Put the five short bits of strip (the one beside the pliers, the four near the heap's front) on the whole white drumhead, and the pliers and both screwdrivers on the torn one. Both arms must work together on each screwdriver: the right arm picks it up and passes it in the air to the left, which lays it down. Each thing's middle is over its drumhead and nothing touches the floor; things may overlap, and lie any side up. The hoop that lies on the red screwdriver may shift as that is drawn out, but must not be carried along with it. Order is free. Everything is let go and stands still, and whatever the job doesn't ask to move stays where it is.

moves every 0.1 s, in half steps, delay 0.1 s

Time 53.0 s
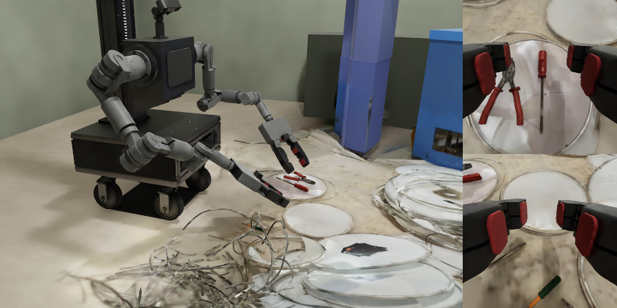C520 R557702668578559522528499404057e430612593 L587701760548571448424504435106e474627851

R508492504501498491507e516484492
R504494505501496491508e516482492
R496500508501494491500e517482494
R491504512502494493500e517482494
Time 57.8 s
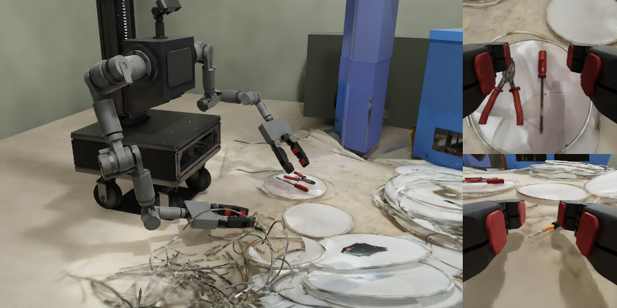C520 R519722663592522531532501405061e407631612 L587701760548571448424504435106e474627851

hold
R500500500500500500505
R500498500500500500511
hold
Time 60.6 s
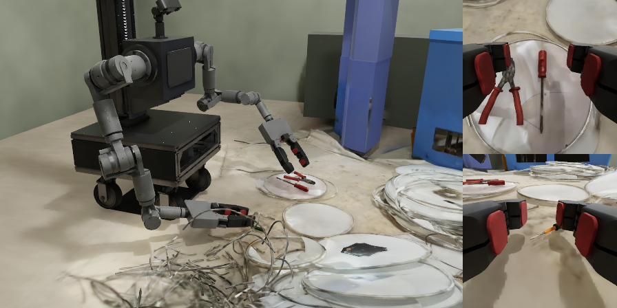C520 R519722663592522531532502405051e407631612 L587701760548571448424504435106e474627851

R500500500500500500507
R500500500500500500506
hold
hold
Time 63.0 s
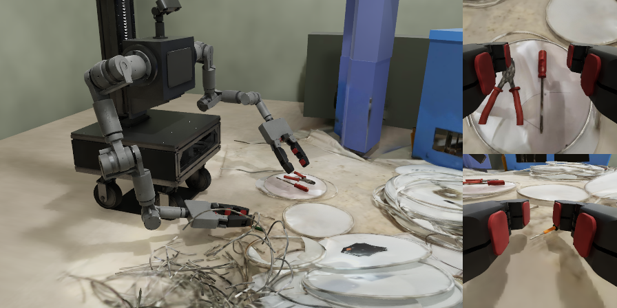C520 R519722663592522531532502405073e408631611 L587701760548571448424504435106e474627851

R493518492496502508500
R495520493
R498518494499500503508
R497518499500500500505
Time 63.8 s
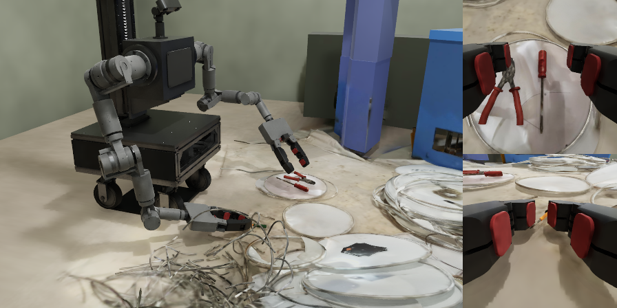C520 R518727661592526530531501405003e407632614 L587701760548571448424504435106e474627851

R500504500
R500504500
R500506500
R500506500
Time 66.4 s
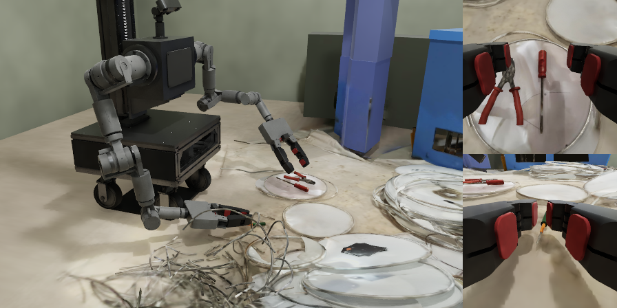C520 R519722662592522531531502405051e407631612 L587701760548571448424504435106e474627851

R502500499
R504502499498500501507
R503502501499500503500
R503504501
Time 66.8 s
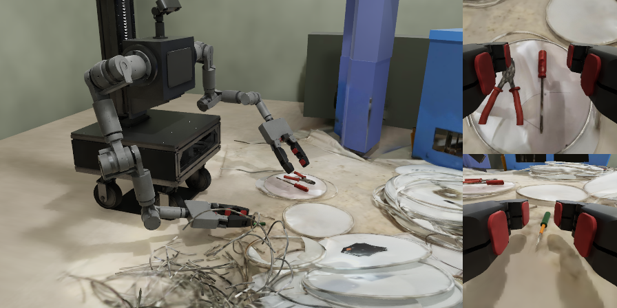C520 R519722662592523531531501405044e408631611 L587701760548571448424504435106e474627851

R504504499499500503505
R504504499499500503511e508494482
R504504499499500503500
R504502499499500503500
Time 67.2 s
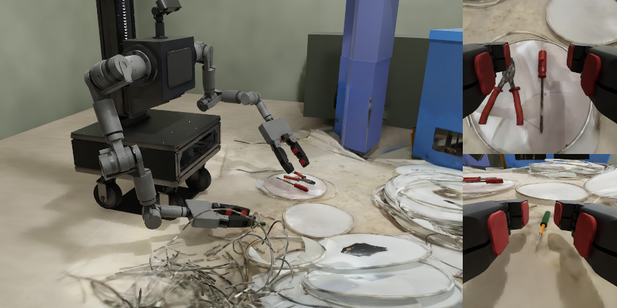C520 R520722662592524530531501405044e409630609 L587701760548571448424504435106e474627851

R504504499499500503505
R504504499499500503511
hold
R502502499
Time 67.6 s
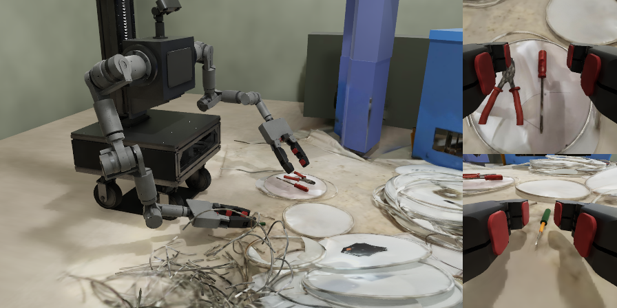C520 R520723662591526531532501405043e410630607 L587701760548571448424504435106e474627851

R502504499499500503506
R502504499499500503512
R502504499
R500506500
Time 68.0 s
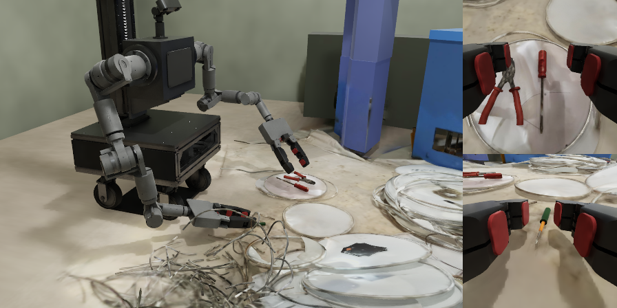C520 R521724662591527530532501405043e410629607 L587701760548571448424504435106e474627851

R501504502500500500506
R501504502501500502510
R502504499
R502504499
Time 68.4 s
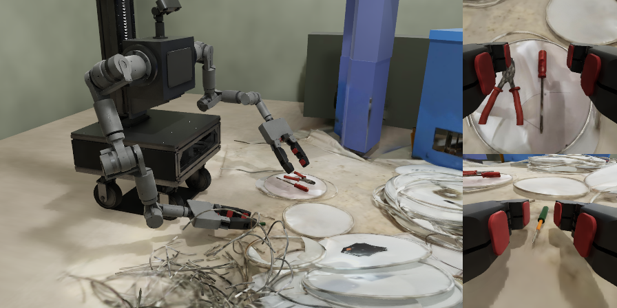C520 R521725661591528530531501405042e410629607 L587701760548571448424504435106e474627851

R500504500500500500507
R500506500500500500510
R501506502
R501506502
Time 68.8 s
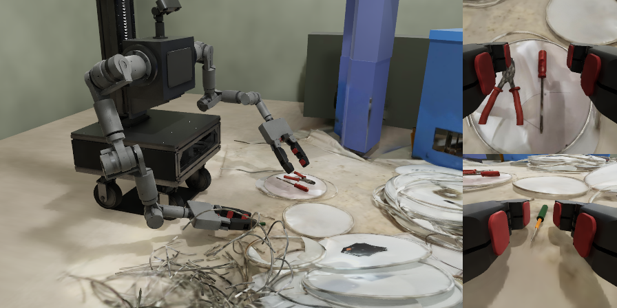C520 R521726661591528530531501405039e410630609 L587701760548571448424504435106e474627851

R500504500500500500508
R500504500500500500508
R500504500
R500504500
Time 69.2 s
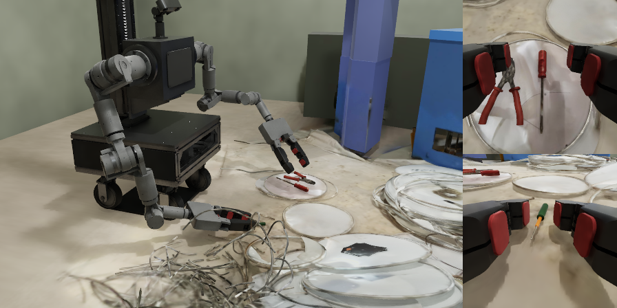C520 R521727661591528530531501405041e410630610 L587701760548571448424504435106e474627851

R500504500500500500507
R500504500500500500509
hold
R501502502
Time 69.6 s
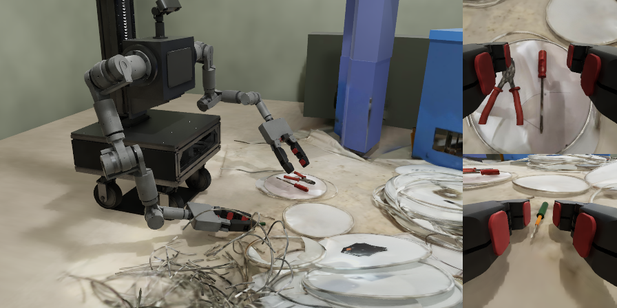C520 R521727661591528530531501405038e409631612 L587701760548571448424504435106e474627851

R500504500500500500508
R500504500500500500508
hold
R500502500
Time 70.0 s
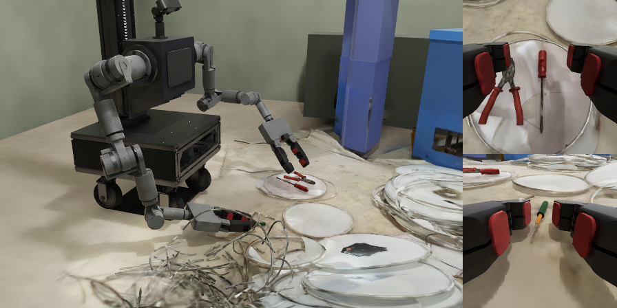C520 R521728661591528530531501405045e409631613 L587701760548571448424504435106e474627851

R500504500500500500507
R500504500500500500507
hold
R500504500500500500505
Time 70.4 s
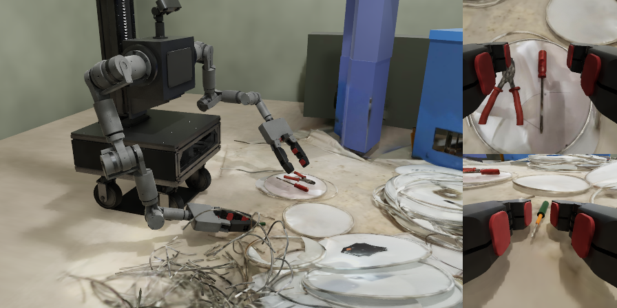C520 R521728661591527530531501405055e408632614 L587701760548571448424504435106e474627851

R500504500
R500504500
R500500500
R500500500
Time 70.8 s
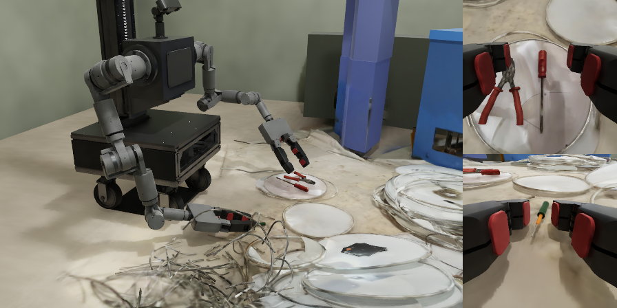C520 R521728662591527530531501405050e408632615 L587701760548571448424504435106e474627851

hold
R500500500
hold
hold
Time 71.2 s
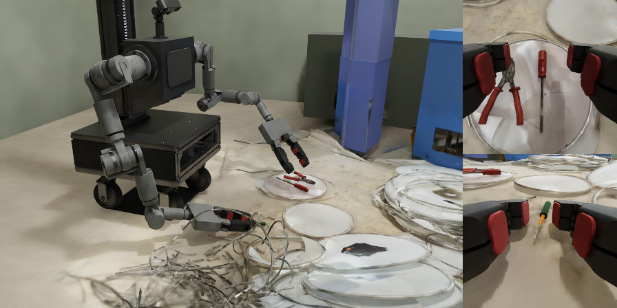C520 R521728662591527530531501405051e408632615 L587701760548571448424504435106e474627851

hold
hold
hold
hold
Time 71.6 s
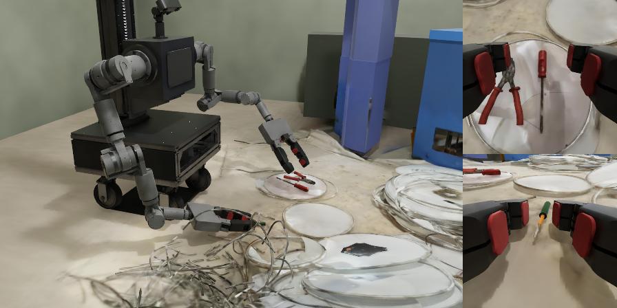C520 R521728662591527530531501405050e408632615 L587701760548571448424504435106e474627851

hold
R500500500500500500505
hold
hold
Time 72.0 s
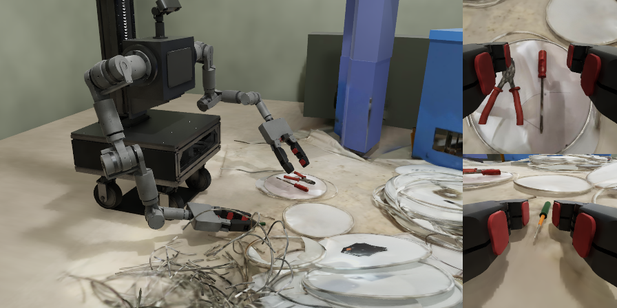C520 R521728662591527530531501405050e408632615 L587701760548571448424504435106e474627851

hold
R500500500500500500505
hold
hold
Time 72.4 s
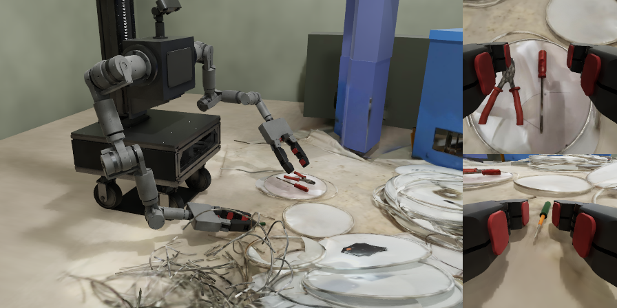C520 R521728662591527530531501405050e408632615 L587701760548571448424504435106e474627851

hold
R499500498500500500505
hold
hold
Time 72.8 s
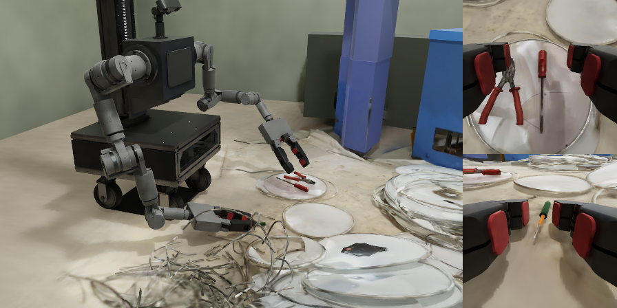C520 R521728662591527530531501405050e408632615 L587701760548571448424504435106e474627851

hold
hold
hold
hold
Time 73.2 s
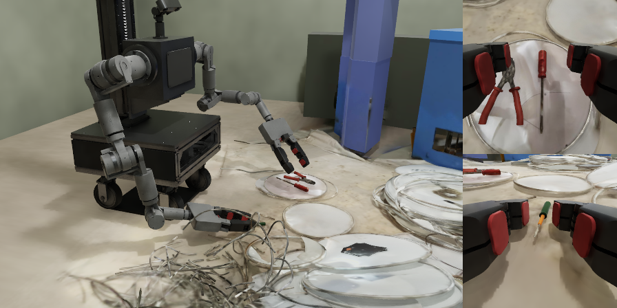C520 R521728662591527530531501405050e408632615 L587701760548571448424504435106e474627851

hold
hold
hold
hold
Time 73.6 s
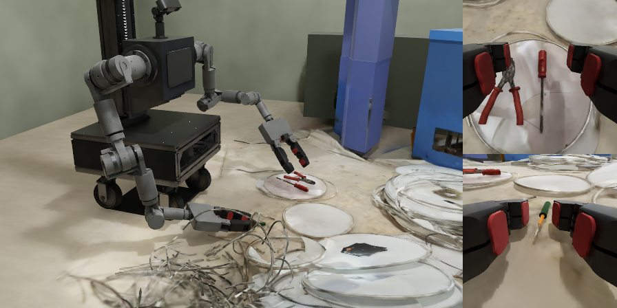C520 R521728662591527530531501405050e408632615 L587701760548571448424504435106e474627851

hold
hold
hold
hold
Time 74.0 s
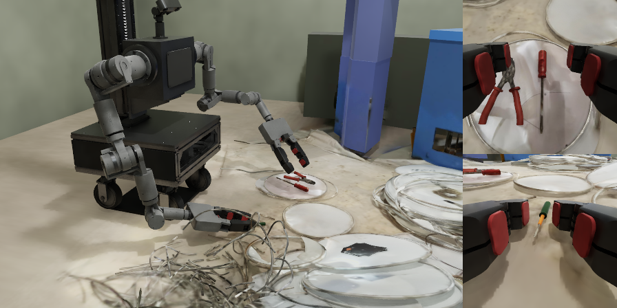C520 R521728662591527530531501405050e408632615 L587701760548571448424504435106e474627851

hold
hold
hold
hold
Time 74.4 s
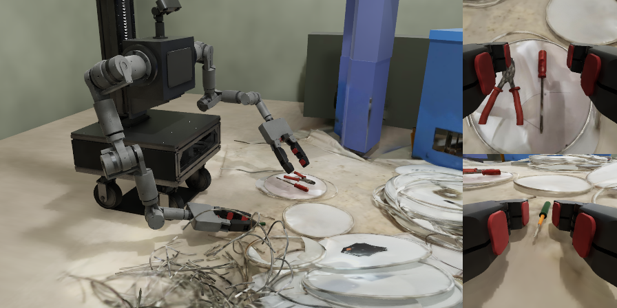C520 R521728662591527530531501405050e408632615 L587701760548571448424504435106e474627851

hold
R500500500500500500505
hold
hold
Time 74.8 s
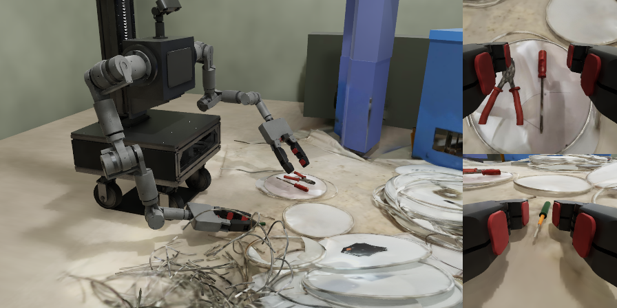C520 R521728662591527530531501405050e408632615 L587701760548571448424504435106e474627851

hold
R500500500500500500505
hold
hold
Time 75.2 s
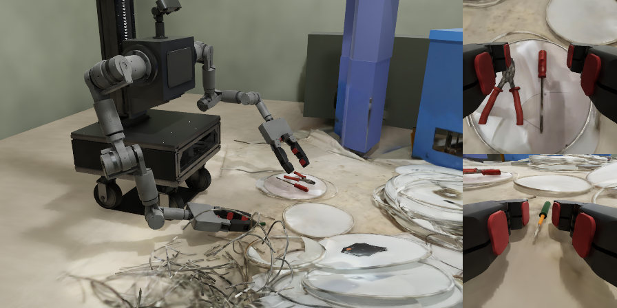C520 R521728662591527530531501405049e408632614 L587701760548571448424504435106e474627851

hold
R500500500500500500506
hold
hold
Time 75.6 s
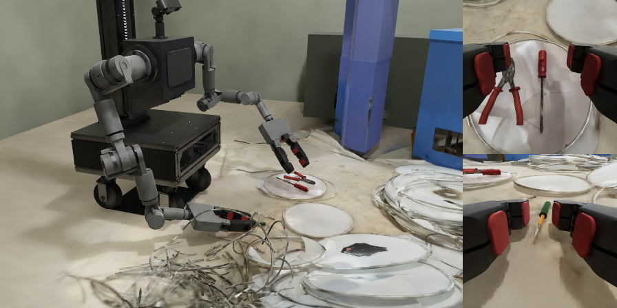C520 R521728662591527531531501405050e408632614 L587701760548571448424504435106e474627851

hold
hold
R503502501500500500460
R507502502501500502460
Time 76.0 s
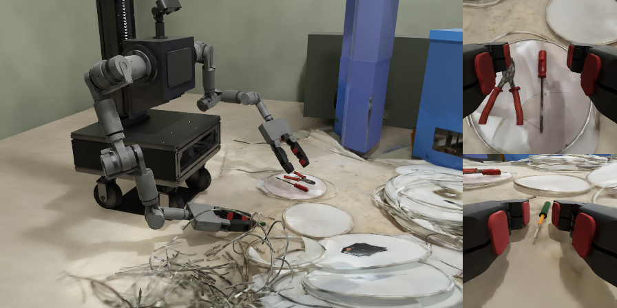C520 R522728662591528530531501405014e408632615 L587701760548571448424504435106e474627851

R505504502500500500496
R502504499500500500490
R499504503e496504512
R499506503
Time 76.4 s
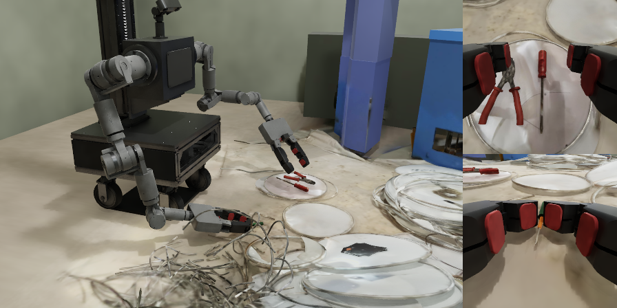C520 R522729662591528531532501405002e408632617 L587701760548571448424504435106e474627851

R499506503
R498508501
R501506502
R499504503
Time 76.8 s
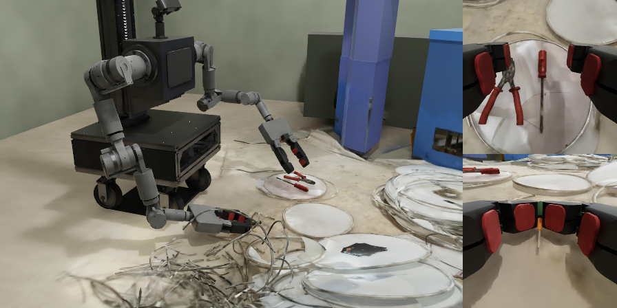C520 R523729662591527530531501405002e407633620 L587701760548571448424504435106e474627851

Re506498494
R500504500e506498494
R500500500
R500494500
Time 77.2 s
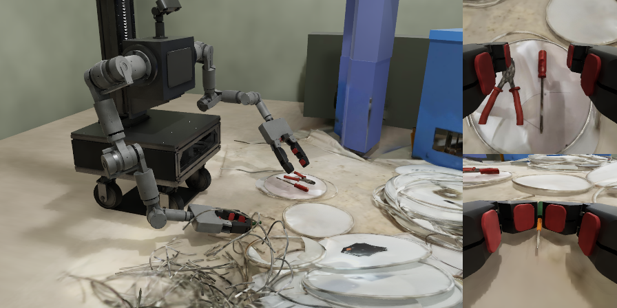C520 R523729662591527530531501405002e407633620 L587701760548571448424504435106e474627851

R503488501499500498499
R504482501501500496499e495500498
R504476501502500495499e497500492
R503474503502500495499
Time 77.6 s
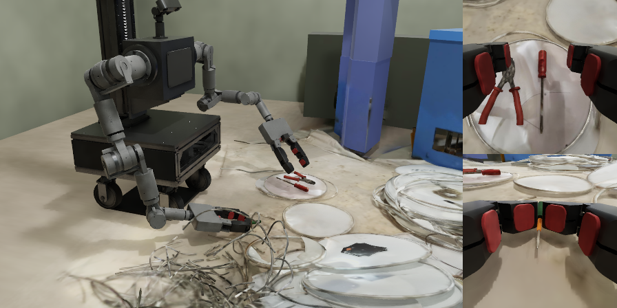C520 R522727663592526531531501405002e408632617 L587701760548571448424504435106e474627851

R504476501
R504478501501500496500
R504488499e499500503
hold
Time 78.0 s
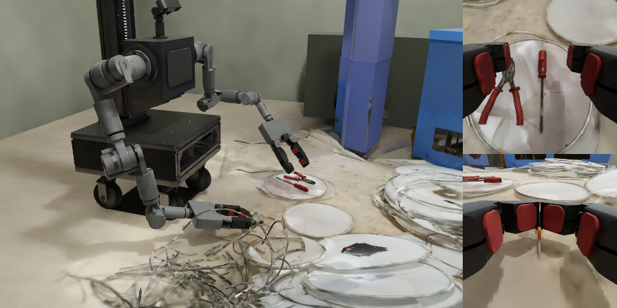C520 R524723661592523530531501405002e409631614 L587701760548571448424504435106e474627851

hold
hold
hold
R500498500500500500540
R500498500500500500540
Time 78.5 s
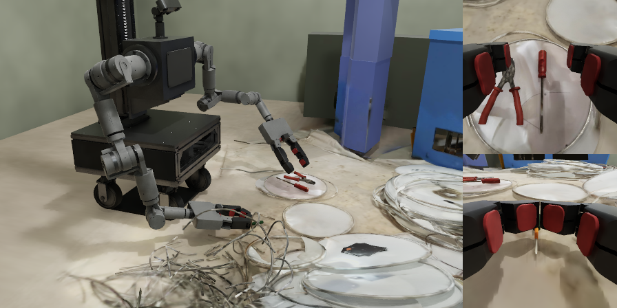C520 R523723662592523530531501405005e409631614 L587701760548571448424504435106e474627851

R500500500500500500540
R500500500500500500520
R490504501499498503522
R480510503
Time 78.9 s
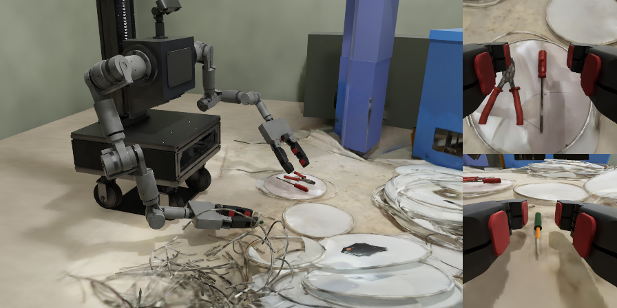C520 R523723663592524531532501405056e409631613 L587701760548571448424504435106e474627851

R478512499499498504505
R479516501498498505510e500496481
R489518500
R496522499
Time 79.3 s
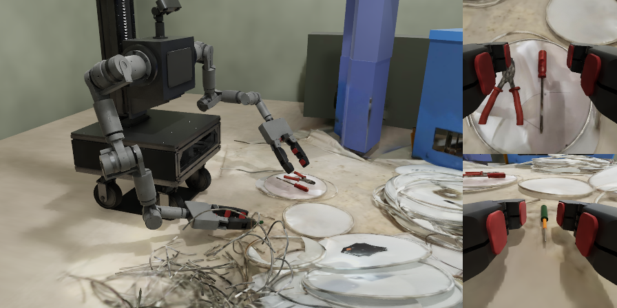C520 R519727661591526531532500405059e408631612 L587701760548571448424504435106e474627851

R498516501501500502507
R498510505501500502507
R498508501500500500460e490506520
R500508500500500500460e493504517
